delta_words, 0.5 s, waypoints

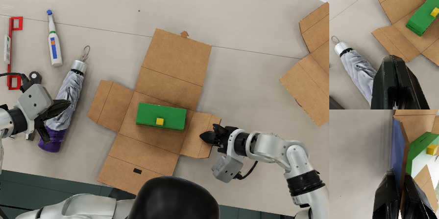R 94 876 129, -67 70 25, -67 -71 23, 3. L -212 796 189, 69 58 44, 54 0 -84, 0. Camera 922, 0 98 22, 100 0 0

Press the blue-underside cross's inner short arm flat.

R down 5 near 2 ccw 4 open 17 L right 0 tipaway 0
